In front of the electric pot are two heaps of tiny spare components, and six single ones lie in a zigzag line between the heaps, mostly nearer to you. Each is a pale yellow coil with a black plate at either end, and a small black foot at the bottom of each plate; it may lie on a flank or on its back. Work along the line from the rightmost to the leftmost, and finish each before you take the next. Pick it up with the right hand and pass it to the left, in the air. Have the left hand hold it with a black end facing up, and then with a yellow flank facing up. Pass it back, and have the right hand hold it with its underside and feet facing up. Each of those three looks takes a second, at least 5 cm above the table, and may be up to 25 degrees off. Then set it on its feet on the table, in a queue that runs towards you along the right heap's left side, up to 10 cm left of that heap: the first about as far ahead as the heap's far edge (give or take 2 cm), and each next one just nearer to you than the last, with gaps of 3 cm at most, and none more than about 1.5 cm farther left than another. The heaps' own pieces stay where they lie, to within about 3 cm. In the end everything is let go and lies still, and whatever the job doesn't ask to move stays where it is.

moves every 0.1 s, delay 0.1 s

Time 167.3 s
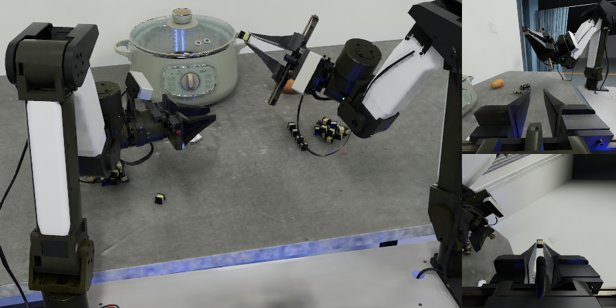C533 R513617527412465531547432556013 L499647516592499538538501408026

R509523506467501501490
R515532509476508495490
R518538511479510494490
R513527508486507496490
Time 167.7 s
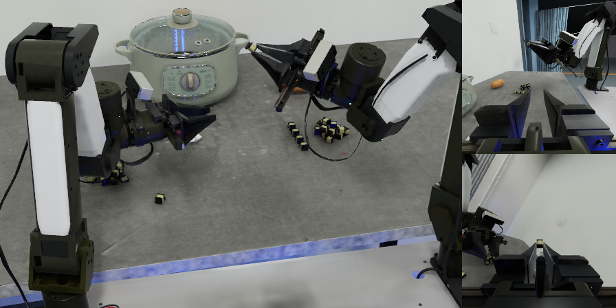C533 R518626529413478545549453573013 L499647516592499538538501408026

R514525507486507496490
R518529508484509496490
R514525507487508497490
R514526506486508497490
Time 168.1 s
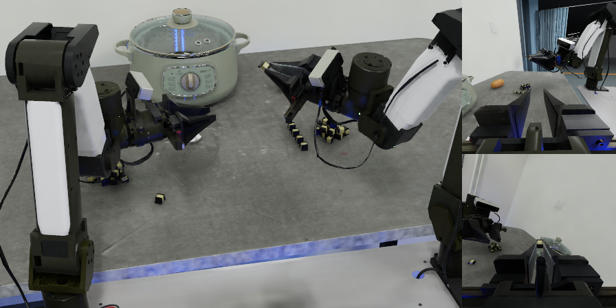C533 R524636532418491556555464575013 L499647516592499538538501408026

R518528507484510497490
R521534509481513496490
R521535508481514496490
R520533507482514497490
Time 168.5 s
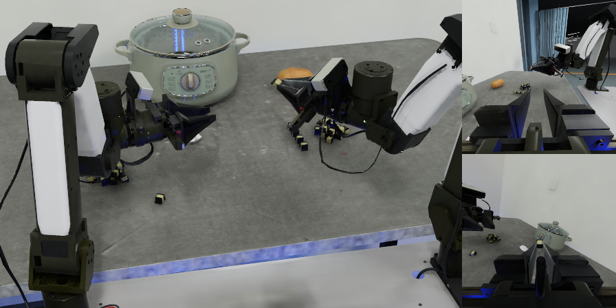C533 R530645534426506567564475573013 L499647516592499538538501408026

R519532507482515497490
R518530507483515498490
R517531506483516498490
R516529505483516498490
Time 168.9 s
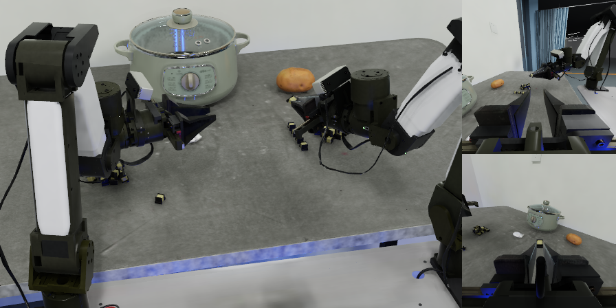C533 R538657538443525578578488561013 L499647516592499538538501408026

R515528505484517498490
R513526506485517499490
R512525505486518499490
R510523504486518499490
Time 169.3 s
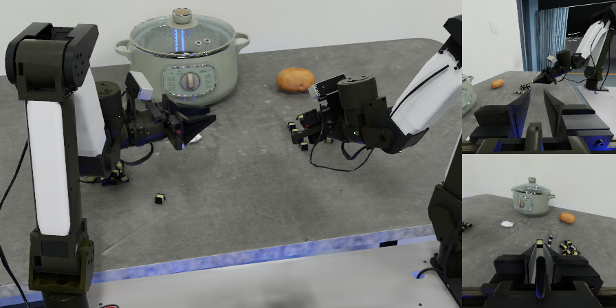C533 R542666539458540581588496548013 L499647516592499538538501408026

R510522504487519499490
R509521504488520499490
R508521503488520499490
R506519503493513499490
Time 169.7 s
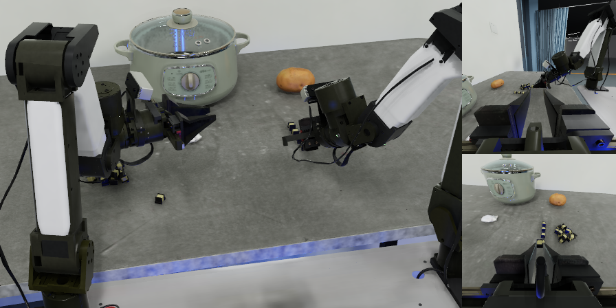C533 R544674541478554581596500526013 L499647516592499538538501408026

R506518502497506500490
R503514502
R501510503
R500506502
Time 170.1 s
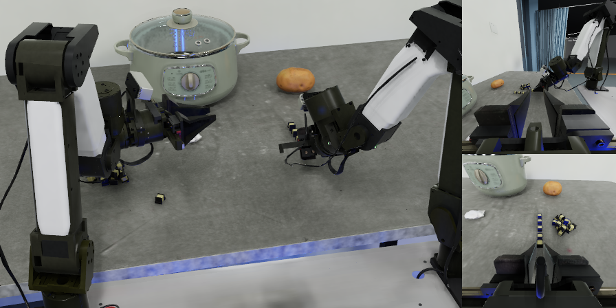C533 R545680542482557580598500522013 L499647516592499538538501408026

R500505501
R500506501
R500507501
R500507501
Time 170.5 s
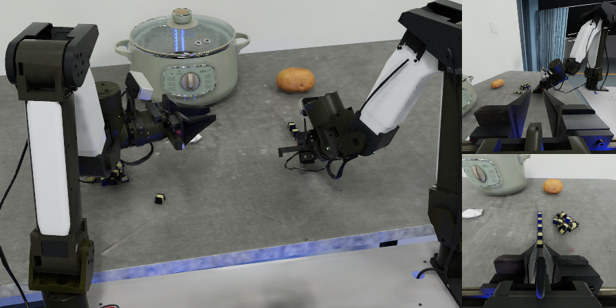C533 R545683542482556580598501522013 L499647516592499538538501408026

R500507501
R500506501
R500503501
hold
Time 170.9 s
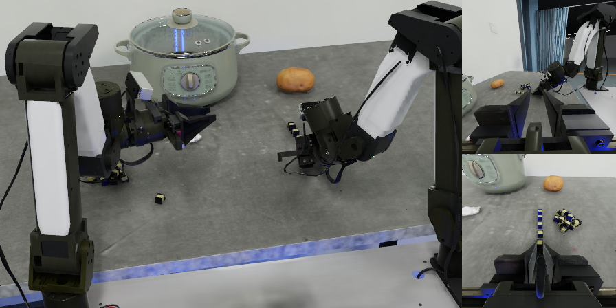C533 R544685543481556581598501522013 L499647516592499538538501408026

hold
hold
R501500499500500500522 L498498499494500500500
R501500499500500500522 L496495498489501501500
R501497497500500500516 L495493498486501501500
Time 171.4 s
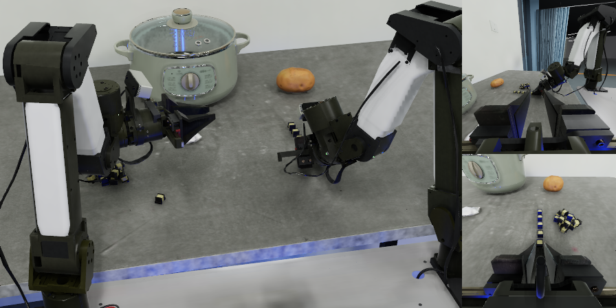C533 R545685543481556581598501522031 L498645515592502538538496408026

R502492495 L494493498485501501500
R502485492 L494492498484501501500
R503480489 L494492497484501501500
R499479487497497497500 L494492497484500501500
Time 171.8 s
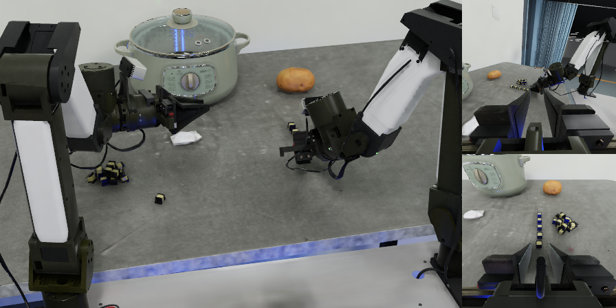C533 R545679541480555581597502522033 L495641515593510536538479410026

R495481487495493495500 L494492497484500501500
R484483483494491494500 L494492497485500501500
R476486479494490494500 L494493496486500502500
R482492484495493495500 L497496497491500501500
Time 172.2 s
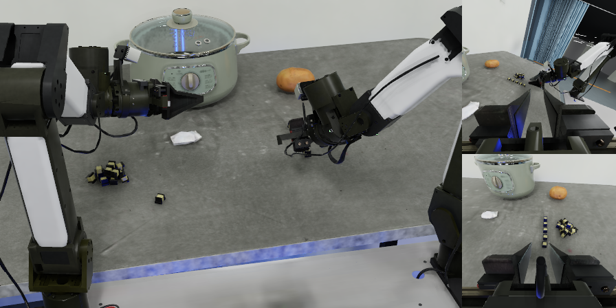C533 R539671535475560576595498533033 L493638514592519535539462416026

R482495485496494495500 L497495498491500501500
R475493483496493496500 L496492498490499501500
R479494486497494497500 L496492498493500501500
R480496487497494497500 L496494498492499501500
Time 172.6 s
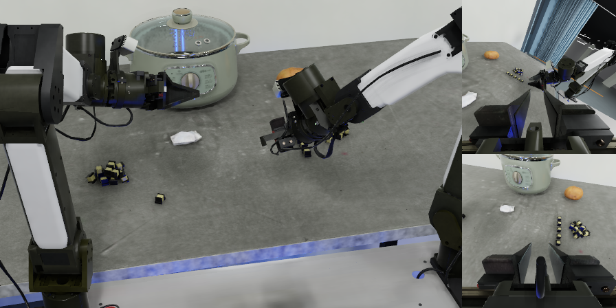C533 R530668529470565570591496542033 L492636513591524533541453422026

R474496484496492496500 L496493499490499502500
R480496488497494498500 L497493499493499501500
R480498487497494498500 L496495499492499502500
R474498485496492497500 L495493499489498502500
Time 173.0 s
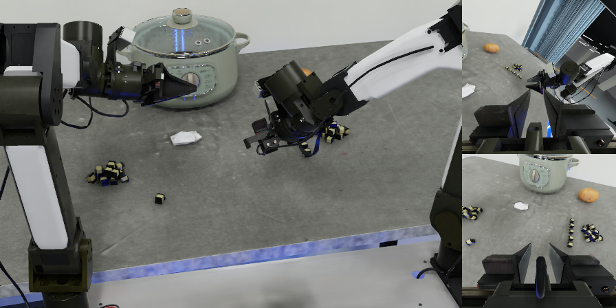C533 R522668525467569565587494550033 L490634512591529531542444429026

R467497482496489497500 L494492499487497502500
R469498482496489496500 L494494499487497503500
R471501482496488496500 L495494499486497503500
R471501483496488496500 L495494499486496503500
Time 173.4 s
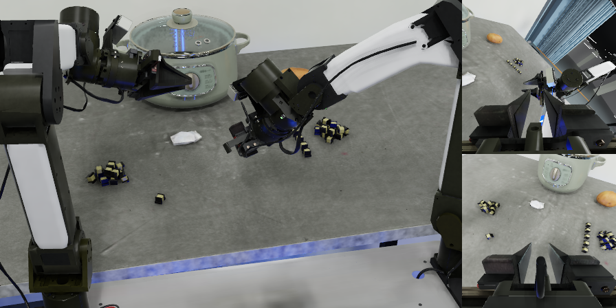C533 R510667519461573556578494562033 L488630512589536529546434440026

R472502484497488497500 L495494498486496503500
R473502484497488497500 L494494499486496503500
R474503485497488497500 L495495499487496503500
R474503486497488498500 L495495498487495503500
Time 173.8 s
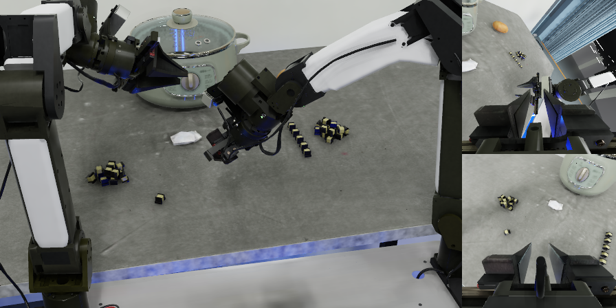C533 R499668513456577547568495573033 L487628511586544526551426455026

R475504487497487498500 L495495498487495503500
R476504487497487498500 L495495499486495503500
R478505487497487498500 L496496499486495503500
R479506488497487499500 L496496499487494503500
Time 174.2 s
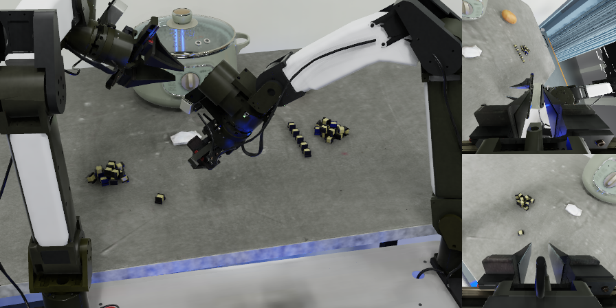C533 R490669509451579536555496583033 L485625511583551523556422472026

R480507489497487499500 L496496499487494503500
R480507490498487499500 L496495499487494503500
R482508490498487499500 L497496499487494504500
R485508491498487500500 L497497498488494504500
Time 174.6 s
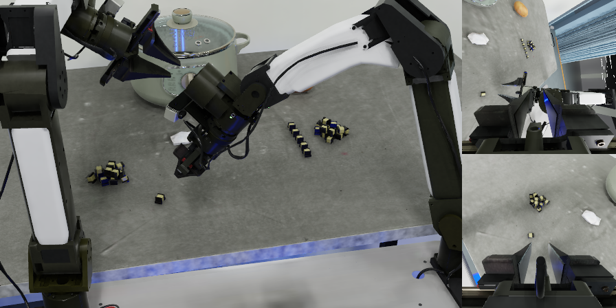C533 R482673506447581525540499592033 L483623511579558520561421492026

R490505494498491500500 L498499499492496502500
R491504496499496501500 L498499499493497502500
R491505497 L498498500493497503500
R491506497 L498498500493496503500
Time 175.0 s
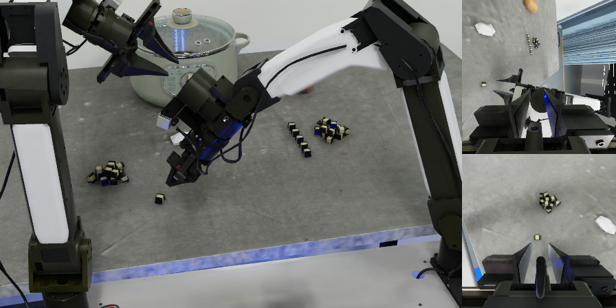C533 R480675505445581521535500594033 L482623510577562518563422501026

R493503498 L499499500495497502500
R494502499 L499499500495497502500
R495504500 L499499501495497502500
R495506500 L499499500494496503500
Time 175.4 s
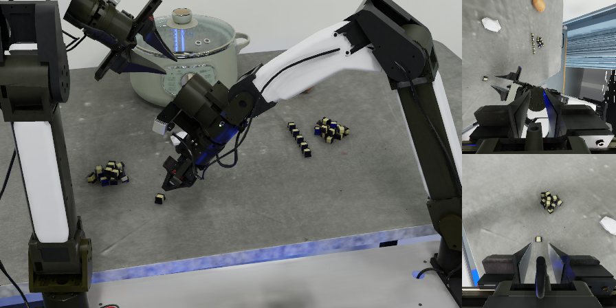C533 R478677504445581520535500594033 L482622510575565517564424510026

R495505499 L499499500495497502500
R496502499 L499499500497499502500
R497500499
R498499500
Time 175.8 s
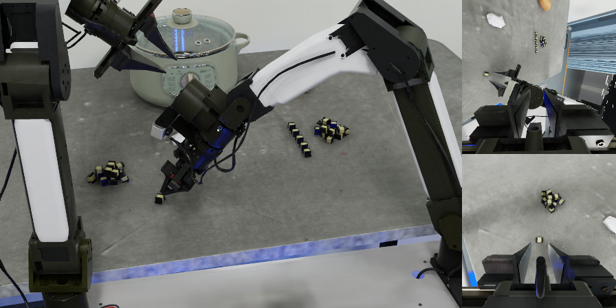C533 R477679504445581520535500594033 L482622510573567515565425515026

R498499500
R498499500
R498499500
hold
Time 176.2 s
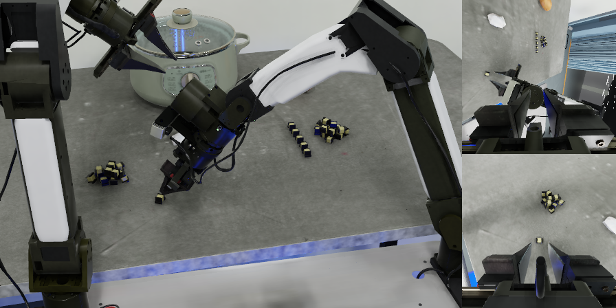C533 R477678504445581520535500594033 L482622510573567516565426515026

hold
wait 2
R498505500500498499500
R497509501500497499500
R498508501
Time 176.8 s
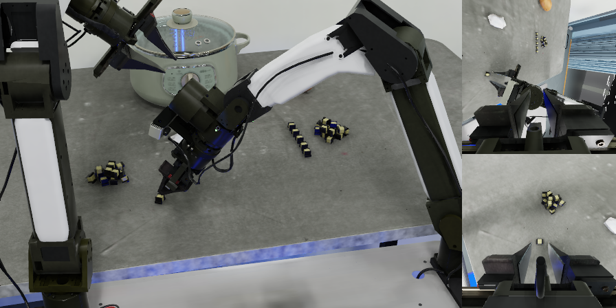C533 R476680504445581520534500594033 L482622510572567516566426515026

R497506501
R496505501501498501500
R497507501501497501500
R498506501
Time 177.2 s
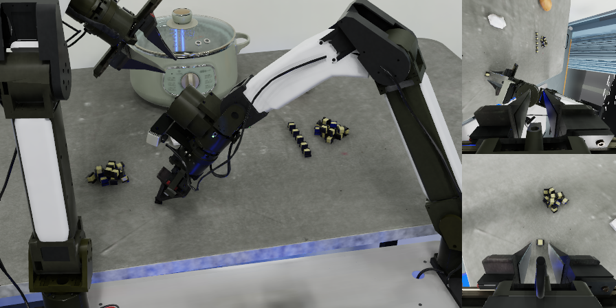C533 R475682504445581519532499595033 L482622510572567516566426515026

R498507501
R499508501
R499506501
R499502501499499500467
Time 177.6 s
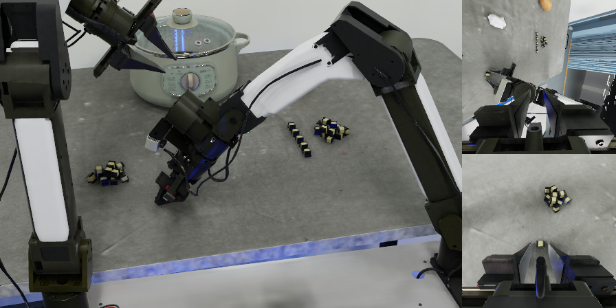C533 R474685505444581519531499595033 L482622510572567516566426515026

R500501500499499500467
R500501500500499500482
R501501500500499500484
R501501500500499500484
